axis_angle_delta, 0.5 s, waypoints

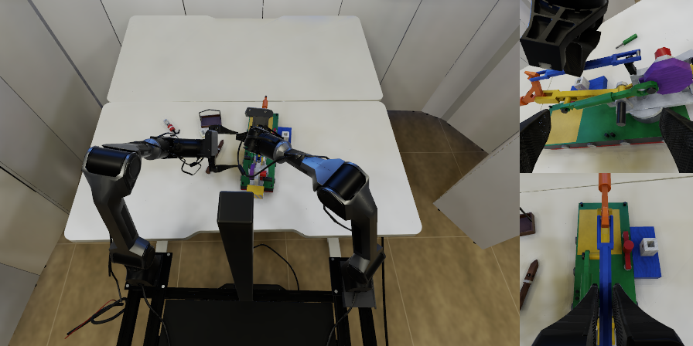R 396 -17 171, 64 -4 -77, -6 -100 0, 10. L 354 70 153, 28 -88 -40, -87 -5 -49, 99. Camera -198 -17 968, 50 0 -87, 3 -100 2

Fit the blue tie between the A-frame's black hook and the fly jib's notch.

right position: 0.5 -0.1 -0.3; rotation: -0.02 -1.00 0.02 4.0; gripper: 0.0
left rotation: -0.33 0.85 0.42 0.1; gripper: 10.0
